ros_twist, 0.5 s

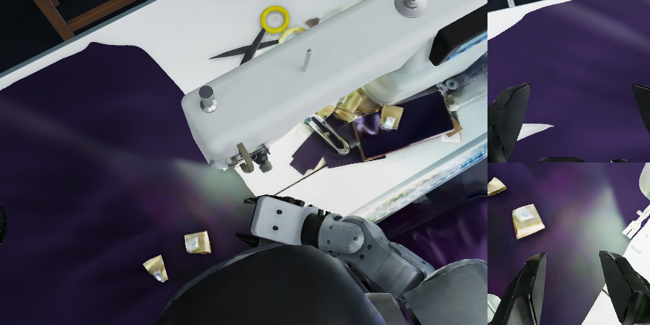R 179 -39 54, 57 58 -58, 73 -68 4, 43. L 347 294 107, 74 -28 -61, -33 -94 4, 82. Camera 108 4 723, 21 -11 -97, -47 -88 0

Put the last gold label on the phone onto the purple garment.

right_twist: {linear: {x: 0.006, y: -0.094, z: 0.003}, angular: {x: 0.00, y: 0.01, z: -0.44}}
right_gripper: {position: 0.043}
left_twist: {linear: {x: 0.000, y: 0.000, z: 0.000}, angular: {x: 0.00, y: 0.00, z: 0.00}}
left_gripper: {position: 0.082}
